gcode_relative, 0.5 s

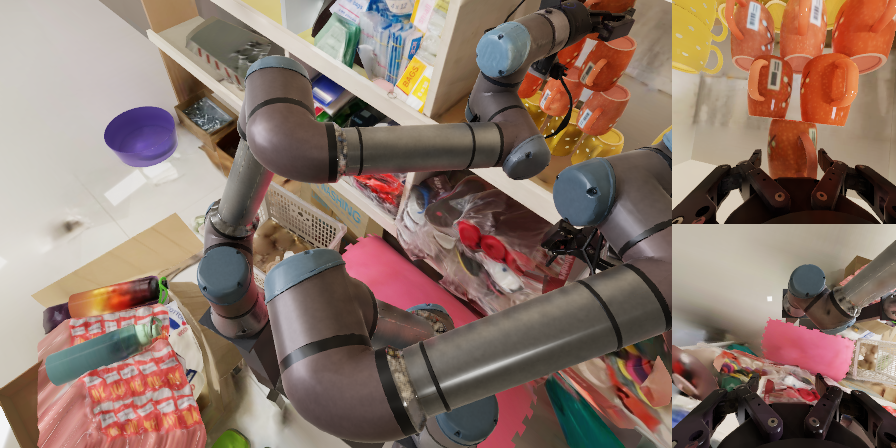R 253 -344 1077, 0 0 -100, -1 100 0, 88. L 686 -210 1313, 90 -44 -5, 43 90 -10, 88. Camera -248 -144 1723, 49 28 -82, 49 -87 0

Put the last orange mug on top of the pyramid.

T2 G91 G1 X-4.0 Y4.4 Z3.1 A-7.2 B-0.1 C-1.2 S87.4
